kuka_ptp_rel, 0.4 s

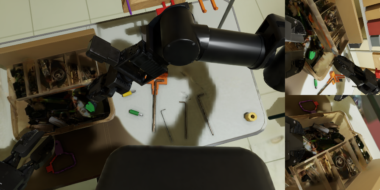R joints -66 -28 73 -107 -88 54 -7, 352 141 125, 1 72 -69, 91 -30 -30, 0. L joints -64 127 -118 -139 47 -18 -12, 245 295 148, 67 -53 -52, -62 -78 0, 18. Camera 156 24 780, 23 -5 -97, -23 -97 0

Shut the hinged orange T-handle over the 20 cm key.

R: PTP_REL {A1 -1.34, A2 -7.94, A3 0.28, A4 -5.94, A5 7.73, A6 -0.65, A7 8.24}
L: GRIP(18.0)
